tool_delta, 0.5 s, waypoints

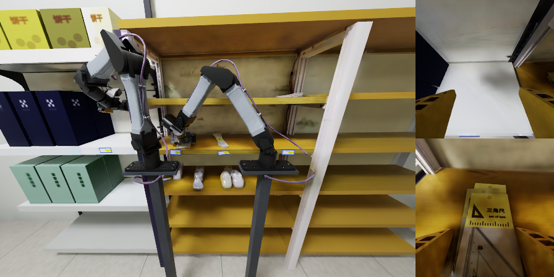R -151 250 735, -4 58 81, 100 -2 7, 92. L -505 55 724, 1 56 83, 100 -1 0, 93. Camera 264, -1 31 95, 100 2 0

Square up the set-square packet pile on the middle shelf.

R500497501501500500501 L500500500500500500501
